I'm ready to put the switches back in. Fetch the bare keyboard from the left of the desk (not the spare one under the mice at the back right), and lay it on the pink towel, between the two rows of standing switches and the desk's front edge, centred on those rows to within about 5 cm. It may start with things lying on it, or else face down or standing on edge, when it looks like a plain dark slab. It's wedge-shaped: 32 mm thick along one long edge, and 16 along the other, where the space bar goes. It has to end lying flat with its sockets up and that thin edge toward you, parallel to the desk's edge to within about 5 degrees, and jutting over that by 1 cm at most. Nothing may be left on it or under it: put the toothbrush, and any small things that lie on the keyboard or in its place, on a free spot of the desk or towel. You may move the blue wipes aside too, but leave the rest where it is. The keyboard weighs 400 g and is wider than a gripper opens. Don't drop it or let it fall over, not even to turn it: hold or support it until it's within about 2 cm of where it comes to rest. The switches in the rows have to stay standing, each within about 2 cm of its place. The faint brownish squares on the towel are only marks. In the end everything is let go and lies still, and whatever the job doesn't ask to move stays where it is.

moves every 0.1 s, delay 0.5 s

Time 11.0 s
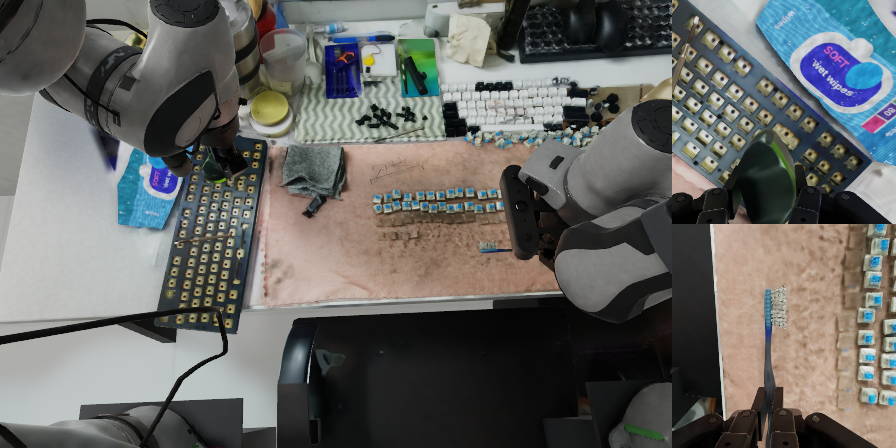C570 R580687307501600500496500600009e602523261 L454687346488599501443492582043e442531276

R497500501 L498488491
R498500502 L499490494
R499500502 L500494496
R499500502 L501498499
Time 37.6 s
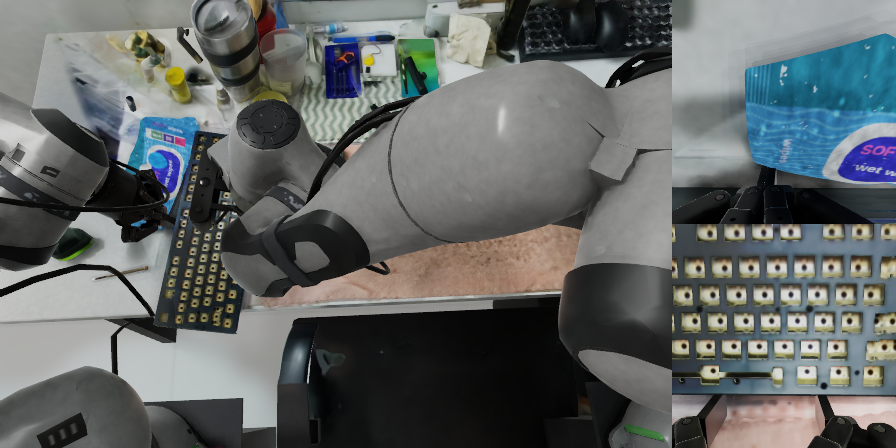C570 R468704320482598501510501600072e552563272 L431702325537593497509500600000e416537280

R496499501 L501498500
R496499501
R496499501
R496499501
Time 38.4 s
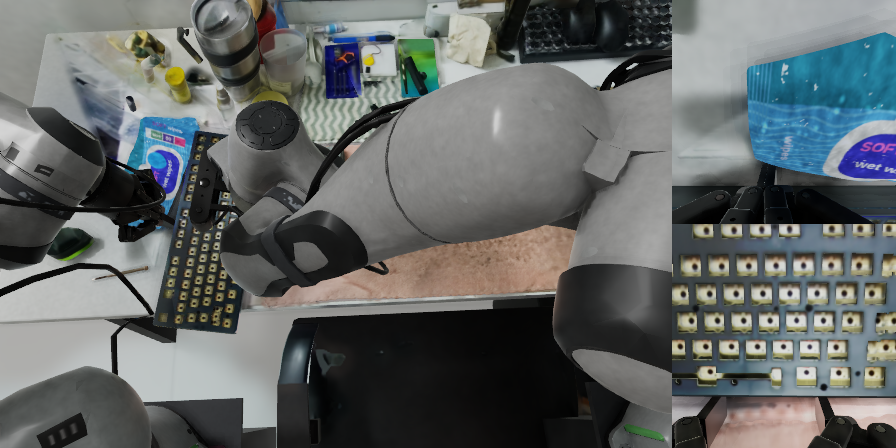C570 R468705320483598501510501600072e552563272 L430702324537593496509500600000e416536279

R496499501
R496499501
R496499501
R496499501
R496499501
R496499500 L502500500
R494499500 L507500499
R491499500 L512500499
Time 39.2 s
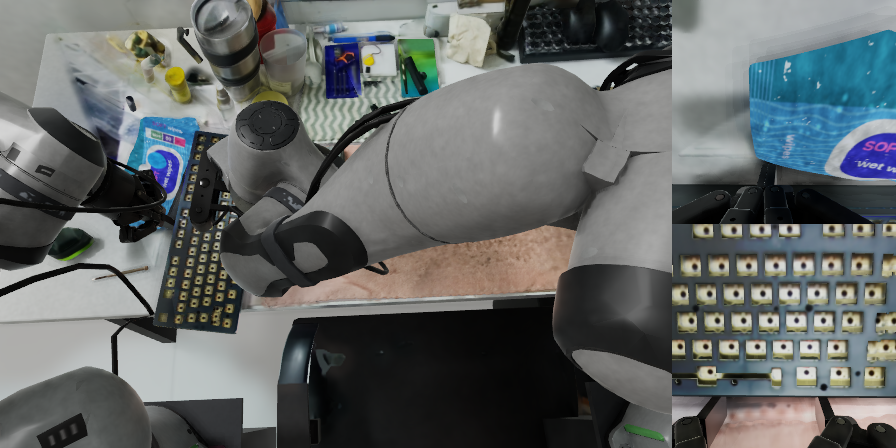C570 R468705320483598501510501600072e552563272 L431702324537593496509501600000e417536279

R489499500 L516500500
R485498500 L518500501
R482498501 L522500501
R479498501 L526501500
R477498501 L530501500
R475498501 L531501500
R475498501501501503500 L532501500
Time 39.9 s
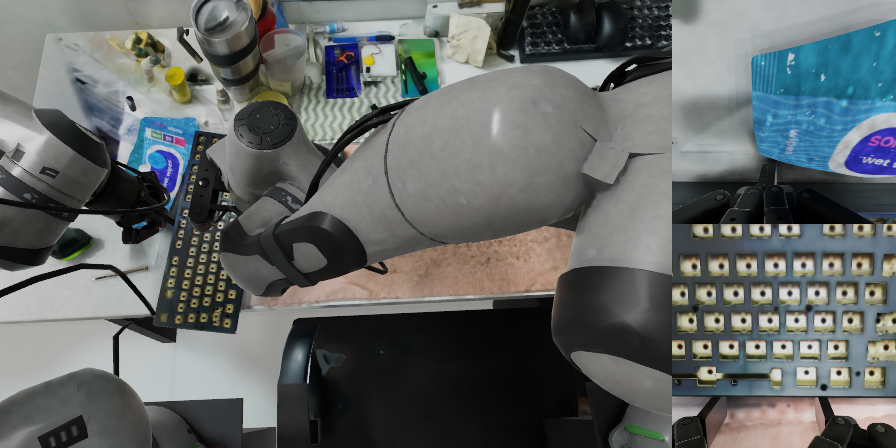C570 R468705320484599501510501600072e552563272 L432702323536593496510501600000e417536279

R474495501501501503500 L532499500499500497500
R474493500502501504500 L532496499499500496500
R474490499502501504500 L532493498499500496500
R474486498502501504500 L532489497499501496500
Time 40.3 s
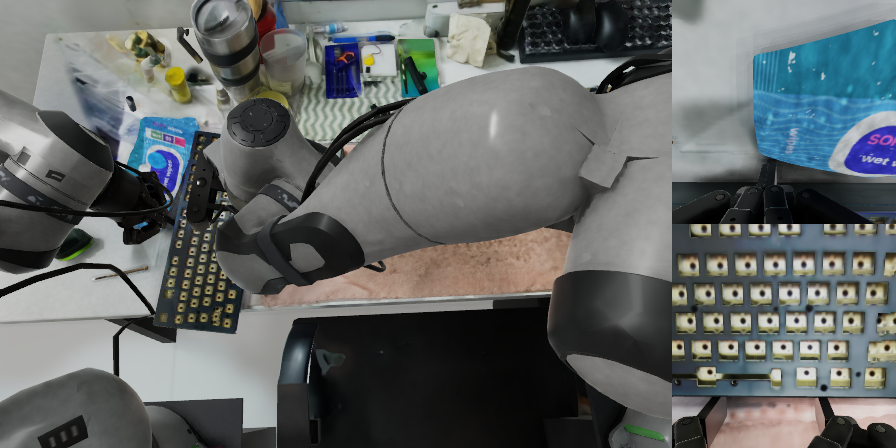C570 R468705320486599500510502600072e551564272 L432702323534594497509500600000e417536279

R473483497501501504500 L533487496499501496500
R472480496501501505500 L533486495499501496500
R472480497501500505500 L533488495499501495500
R472480498501500505500 L534491495498501495500
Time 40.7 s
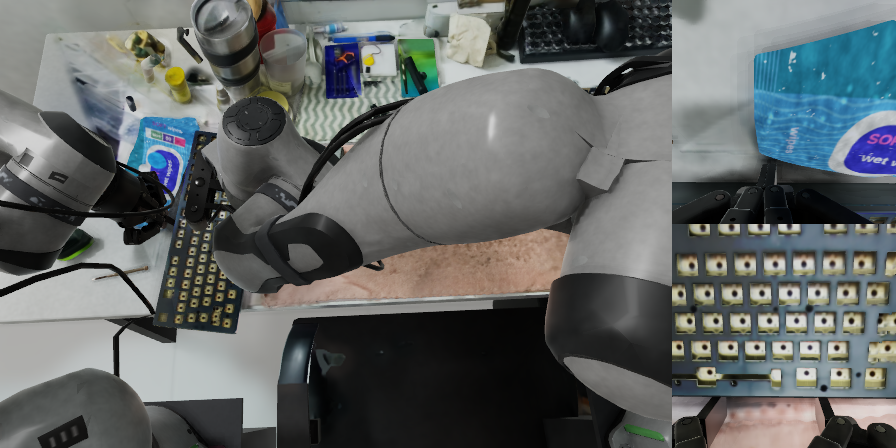C570 R468705320487599500510502599072e551564271 L432702324534594497508500600000e418535279

R472480498501500505500 L535494495498501495500
R472480499502500505500 L536496496498501494500
R471480499502500505500 L535497496498501494500
R471480499502500505500 L535497496498501494500
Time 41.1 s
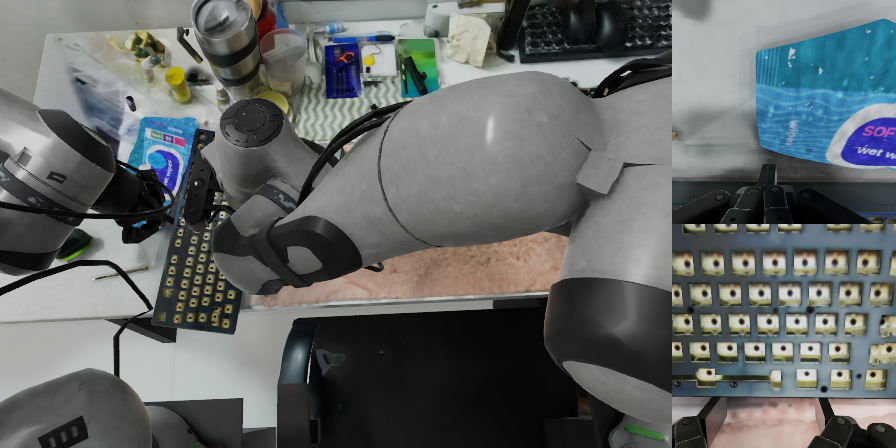C570 R468705320487599500511501599072e551564271 L432699323533595498509499600000e419534277

R471480499502500505500 L535497496498501494500
R471480499501500505500 L535497496498501494500
R471480499501500506500 L535497496498501494500
R471480499501500506500 L535497496498501494500
